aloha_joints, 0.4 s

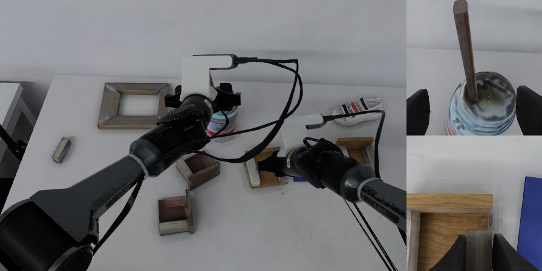R joints 28 109 -67 -18 24 30, 410 -114 54, 50 10 -86, 20 -98 0, 16. L joints -35 109 -86 51 26 -76, 491 55 191, 83 -13 -55, -4 -99 16, 60. Camera -5 38 762, 56 3 -83, 6 -100 0
[-0.605, 1.904, -1.504, 0.887, 0.460, -1.324, 0.67, 0.488, 1.895, -1.168, -0.310, 0.414, 0.519, 0.18]

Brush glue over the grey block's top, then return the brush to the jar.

[-0.613, 1.894, -1.497, 0.880, 0.478, -1.317, 0.68, 0.488, 1.895, -1.168, -0.310, 0.414, 0.519, 0.00]
